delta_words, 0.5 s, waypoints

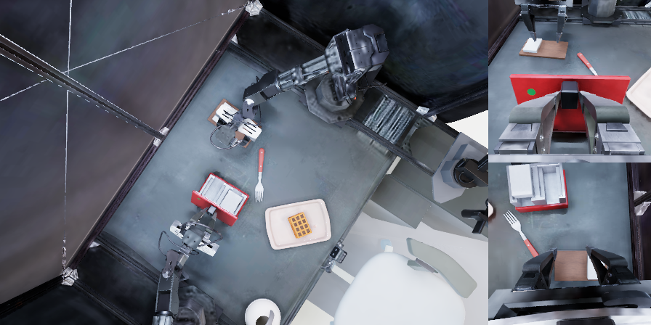R -50 1091 157, -31 85 -42, -82 -1 57, 62. L -111 1018 -86, 44 49 75, 86 -1 -50, 22. Camera 1182, -1 100 7, 100 1 0

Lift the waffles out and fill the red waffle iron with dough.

R left 15 down 10 away 69 tipnear 2 cw 2 tipleft 1 open 1 L left 1 down 2 near 1 tipnear 1 tipleft 1 close 22
